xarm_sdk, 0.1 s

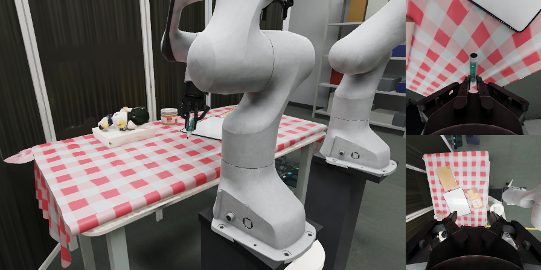R 340 -260 469, 4 -1 -100, -100 2 -4, 85. L 403 96 94, -18 32 -93, -73 -68 -10, 14. Camera -323 641 378, 72 -60 -33, -64 -77 0
right.set_servo_cartesian([340.1, -260.0, 468.5, -177.5, -0.5, -91.0])
right.set_gripper_position(850)
left.set_servo_cartesian([403.1, 95.9, 93.5, -174.1, 20.6, -44.7])
left.set_gripper_position(142)

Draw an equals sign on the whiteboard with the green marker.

right.set_servo_cartesian([340.1, -259.9, 468.5, -177.6, -0.5, -91.0])
left.set_servo_cartesian([391.5, 123.9, 83.9, -175.5, 26.5, -52.3])
left.set_gripper_position(8)
